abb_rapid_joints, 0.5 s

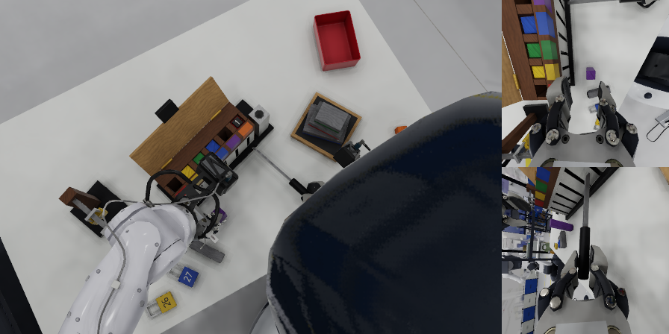R joints -48 -40 5 -89 7 -17 -21, 298 -98 52, 59 72 -37, 14 -54 -83, 18. L joints 10 -44 -7 -100 34 -21 -51, 381 91 143, 10 -41 -91, -97 -24 0, 45. Camera 260 71 1023, 16 -10 -98, -54 -84 0
T_ROB_R: MoveAbsJ [-48.4,-40.1,5.5,-88.6,6.6,-17.5,-20.8], vmax, fine, tool0;
T_ROB_R: g_MoveTo 18.2;
T_ROB_L: MoveAbsJ [9.7,-44.4,-7.2,-99.5,33.6,-21.2,-51.0], vmax, fine, tool0;
T_ROB_L: g_MoveTo 45.4;

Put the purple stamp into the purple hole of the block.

T_ROB_R: g_MoveTo 0.0;
T_ROB_L: MoveAbsJ [11.4,-42.5,-6.3,-100.9,35.4,-20.6,-49.3], vmax, fine, tool0;
T_ROB_L: g_MoveTo 45.7;
